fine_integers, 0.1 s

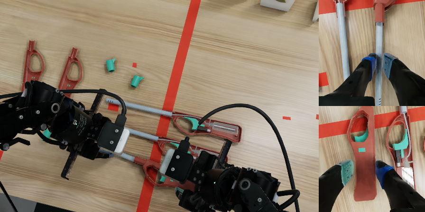R 189 -66 27, 9 50 -86, 99 -17 1, 29. L 215 76 12, -6 -52 -85, -99 13 -1, 8. Camera 58 -54 902, 28 7 -96, 24 -97 0
18891,-6619,2671,-20996,-17683,-5784,2863,21462,7606,1218,17691,-20255,5037,836

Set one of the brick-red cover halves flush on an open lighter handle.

18914,-6463,2387,-20890,-17712,-5717,1610,21450,7617,1218,17689,-20258,5013,0
